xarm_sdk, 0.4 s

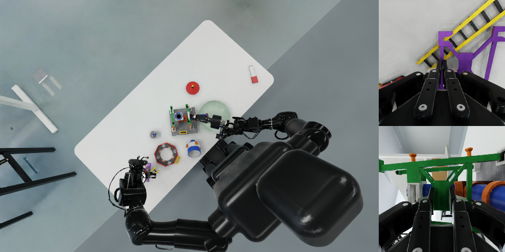R 389 -24 128, 83 55 -5, -3 -4 -100, 23. L 328 371 41, -5 -6 -100, 76 65 -8, 6. Camera 274 85 1173, 8 -6 -99, -69 -73 -1
right.set_servo_cartesian([389.0, -23.9, 128.4, -92.8, -1.0, -56.2])
right.set_gripper_position(224)
left.set_servo_cartesian([328.4, 370.7, 40.9, -175.5, 0.7, 130.7])
left.set_gripper_position(53)

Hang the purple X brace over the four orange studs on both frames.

right.set_servo_cartesian([389.0, -24.0, 128.3, -92.9, -1.1, -56.2])
right.set_gripper_position(0)
left.set_servo_cartesian([326.2, 319.3, 110.6, -168.3, 18.5, 143.2])
left.set_gripper_position(0)
